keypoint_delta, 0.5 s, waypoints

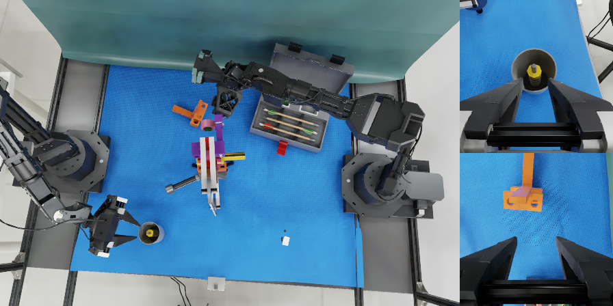R -25 874 394, -40 91 12, 25 -2 97, 42. L -247 911 18, 68 71 -17, -25 0 -97, 26. Camera 1047, 1 97 25, 100 -1 0

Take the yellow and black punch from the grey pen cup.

R499500500500501496502501505 L525527494501498497502499506
